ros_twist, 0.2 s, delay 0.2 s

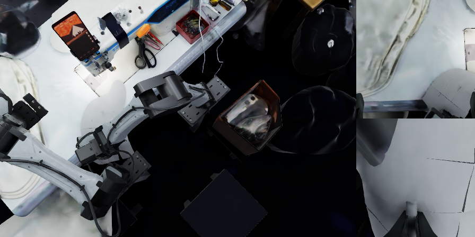R 147 158 14, 32 8 -95, 80 -56 22, 9. L 284 253 308, 47 -1 -88, -2 -100 0, 98. Camera -117 42 1075, 13 -12 -98, -70 -72 0

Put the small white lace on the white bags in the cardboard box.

right_twist: {linear: {x: 0.012, y: -0.029, z: 0.138}, angular: {x: 0.00, y: 0.06, z: 0.02}}
right_gripper: {position: 0.000}
left_twist: {linear: {x: 0.000, y: 0.000, z: 0.000}, angular: {x: 0.00, y: 0.00, z: 0.00}}
left_gripper: {position: 0.098}
